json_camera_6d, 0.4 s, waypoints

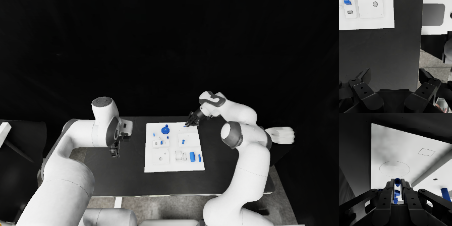R 136 83 1306, -68 61 41, 31 74 -59, 11. L -251 175 878, -3 66 75, 1 75 -66, 85. Camera 1093, 2 -65 -76
{"right": {"position": [0.136, 0.083, 1.306], "rotation": [0.664, 0.279, 0.694, 0.307, 0.745, -0.593], "gripper": 0.011}, "left": {"position": [-0.251, 0.175, 0.878], "rotation": [0.999, 0.014, 0.030, 0.009, 0.750, -0.662], "gripper": 0.085}}

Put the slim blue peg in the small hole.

{"right": {"position": [0.126, 0.076, 1.280], "rotation": [0.815, -0.027, 0.579, 0.400, 0.748, -0.529], "gripper": 0.000}, "left": {"position": [-0.251, 0.175, 0.878], "rotation": [0.999, 0.014, 0.030, 0.009, 0.750, -0.662], "gripper": 0.085}}
